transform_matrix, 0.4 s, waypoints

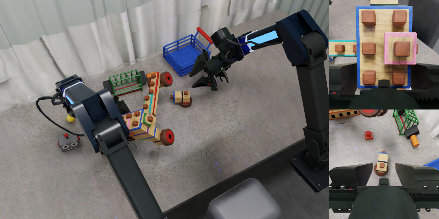R 465 -133 134, 33 59 -74, 91 -39 10, 49. L 360 165 179, -39 -68 -62, -80 58 -14, 63. Camera -169 354 1037, 51 -29 -81, -51 -86 -1
right matrix: 0.233 0.914 0.332 0.465 0.706 -0.394 0.589 -0.133 0.669 0.097 -0.737 0.134; gripper: 0.049
left matrix: -0.452 -0.800 -0.393 0.360 -0.439 0.584 -0.683 0.165 0.776 -0.136 -0.615 0.179; gripper: 0.063

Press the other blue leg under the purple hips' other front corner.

right matrix: 0.319 0.882 0.348 0.462 0.639 -0.471 0.608 -0.139 0.700 0.028 -0.714 0.102; gripper: 0.048
left matrix: -0.453 -0.800 -0.392 0.360 -0.439 0.583 -0.683 0.165 0.776 -0.137 -0.616 0.179; gripper: 0.022
